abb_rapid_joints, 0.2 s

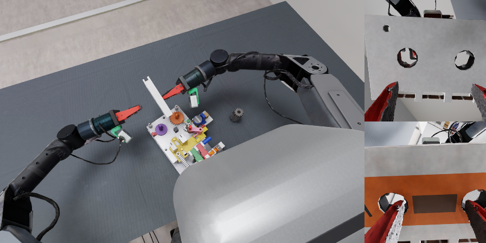R joints 25 151 -98 76 -46 148, 475 11 238, -18 98 -13, -44 4 90, 58. L joints -19 137 -94 -95 48 -127, 473 104 238, 1 -100 6, 44 -4 -90, 68. Camera 169 76 773, 34 -15 -93, -40 -91 0
T_ROB_R: MoveAbsJ [25.4,151.3,-98.3,76.2,-45.6,148.2], vmax, fine, tool0;
T_ROB_R: g_MoveTo 57.6;
T_ROB_L: MoveAbsJ [-19.0,136.9,-93.8,-94.5,47.5,-127.4], vmax, fine, tool0;
T_ROB_L: g_MoveTo 67.9;

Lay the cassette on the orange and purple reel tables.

T_ROB_R: MoveAbsJ [25.7,151.7,-98.9,75.2,-46.5,147.4], vmax, fine, tool0;
T_ROB_R: g_MoveTo 53.0;
T_ROB_L: MoveAbsJ [-19.0,136.1,-94.4,-94.2,48.8,-127.6], vmax, fine, tool0;
T_ROB_L: g_MoveTo 68.2;
